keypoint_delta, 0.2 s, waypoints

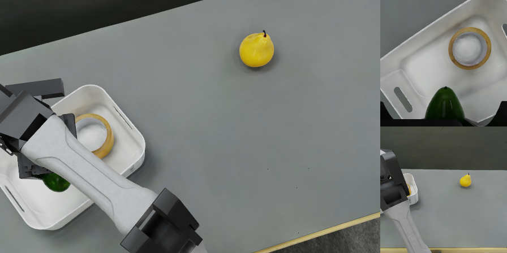R -245 894 222, -8 99 14, 98 6 17, 50. Camera 1040, 0 94 33, 100 0 0

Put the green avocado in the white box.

R500510501542503505461498490
